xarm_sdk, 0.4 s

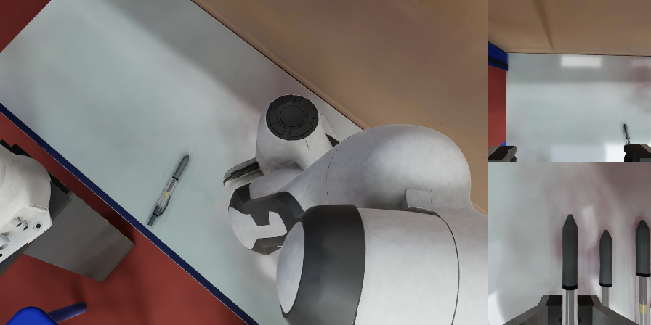R 325 -35 34, -1 0 -100, 90 -43 -1, 11. L 335 319 312, 1 0 -100, 2 -100 0, 78. Camera 77 -161 1063, 21 17 -96, 64 -77 0
right.set_servo_cartesian([324.9, -34.5, 34.4, -179.5, 0.4, 64.7])
right.set_gripper_position(116)
left.set_servo_cartesian([334.8, 318.6, 312.4, 180.0, -0.8, 1.2])
left.set_gripper_position(850)

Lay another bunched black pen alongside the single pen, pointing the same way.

right.set_servo_cartesian([323.5, -32.8, 11.8, -179.7, 0.2, 64.8])
right.set_gripper_position(56)
